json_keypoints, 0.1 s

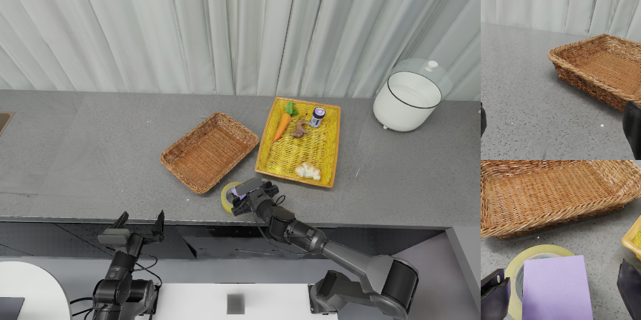R 274 -42 125, 74 38 -55, 47 -88 3, 78. L 189 269 125, 98 -9 -19, -8 -99 8, 107. Camera -86 -10 874, 53 -1 -84, -1 -100 1
{"right": {"points": [184.7, -87.4, 191.2, 250.5, 1.4, 123.6, 296.8, -84.8, 126.3]}, "left": {"points": [72.0, 279.3, 148.6, 184.4, 205.3, 130.5, 194.0, 332.0, 120.4]}}

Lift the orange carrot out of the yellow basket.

{"right": {"points": [212.7, -95.4, 224.8, 283.9, -12.8, 157.0, 318.8, -97.5, 152.4]}, "left": {"points": [103.1, 268.3, 225.7, 213.4, 192.3, 218.3, 224.5, 306.5, 183.3]}}
